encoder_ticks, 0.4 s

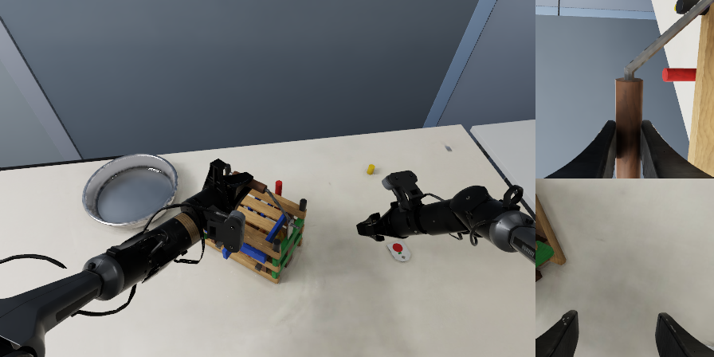R joints -6 98 -56 43 40 -56, 388 -256 104, 42 47 -78, 35 -87 -34, 53. L joints -20 105 -55 37 -36 61, 428 7 232, 66 -72 -20, -16 12 -98, 18. Camera 0 7 746, 65 -7 -76, -10 -99 0
1975,3165,1410,2536,2505,1413,53,1825,3244,1420,2469,1635,2737,18

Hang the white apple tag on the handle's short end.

1970,3150,1463,2329,2399,1554,56,1825,3244,1420,2468,1635,2738,4
